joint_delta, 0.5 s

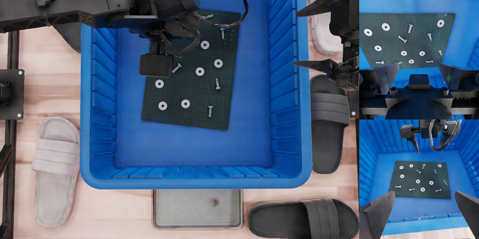R joints -18 52 64 -54 -10 -9, 52 -201 291, 6 74 -67, 100 -8 1, 80. L joints 13 112 99 -58 0 20, 104 24 153, 7 -31 -95, 99 -10 11, 80. Camera -118 -7 861, 6 2 -100, 0 -100 -2

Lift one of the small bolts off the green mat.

R500492499502499498500 L537590433495497706500
